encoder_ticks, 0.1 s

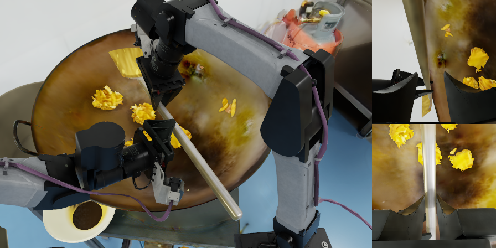R joints 40 112 114 -71 -5 16, 305 -25 956, 21 30 -93, 43 -88 -18, 20. L joints -66 80 34 31 -6 89, 220 -50 950, 49 -84 -25, -11 22 -97, 47. Camera -142 -40 1418, 63 -8 -77, -8 -100 4
2498,3325,3345,1240,1986,2234,20,1296,2957,2435,2406,1976,3064,47

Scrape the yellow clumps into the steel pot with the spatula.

2498,3329,3351,1237,1988,2232,0,1302,3005,2483,2418,1982,3063,47
